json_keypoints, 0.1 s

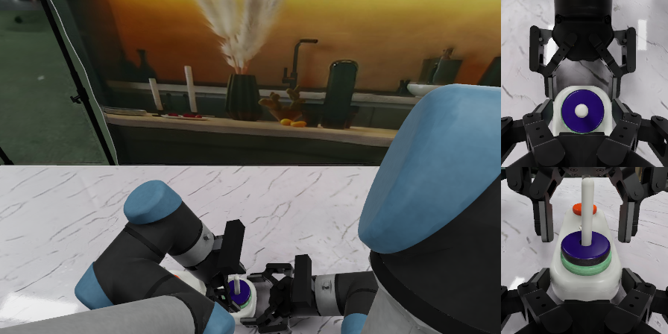R 374 -1 27, 13 90 -42, 99 -14 1, 83. L 376 21 76, -6 -43 -90, -99 13 0, 70. Camera 79 -9 727, 70 0 -71, 0 -100 0
{"right": {"points": [358.2, -108.7, 78.3, 322.8, 5.9, 27.0, 424.6, -8.3, 27.9]}, "left": {"points": [383.3, 72.5, 183.7, 331.8, 26.4, 75.9, 420.6, 14.8, 75.6]}}

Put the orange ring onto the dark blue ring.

{"right": {"points": [358.3, -108.8, 78.3, 342.2, 3.2, 27.2, 405.1, -5.5, 27.6]}, "left": {"points": [383.7, 78.8, 222.3, 332.1, 32.7, 114.5, 421.0, 21.1, 114.2]}}
